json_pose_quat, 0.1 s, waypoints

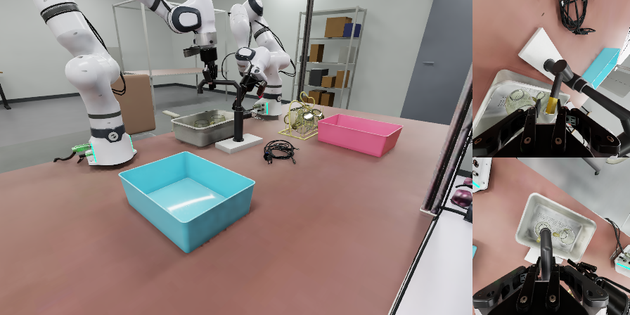R 96 -74 276, -1 13 -99, -50 86 12, 27. L 125 44 172, 4 -69 -72, 63 -54 56, 36. Camera 990 -823 429, -64 65 -40, 71 70 1
{"right": {"position": [0.096, -0.074, 0.276], "rotation": [0.012, -0.259, 0.964, 0.066], "gripper": 0.027}, "left": {"position": [0.125, 0.044, 0.172], "rotation": [0.358, 0.872, 0.316, -0.108], "gripper": 0.036}}

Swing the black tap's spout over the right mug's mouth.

{"right": {"position": [0.093, -0.077, 0.276], "rotation": [0.001, -0.261, 0.962, 0.074], "gripper": 0.028}, "left": {"position": [0.124, 0.053, 0.165], "rotation": [0.353, 0.873, 0.320, -0.102]}}
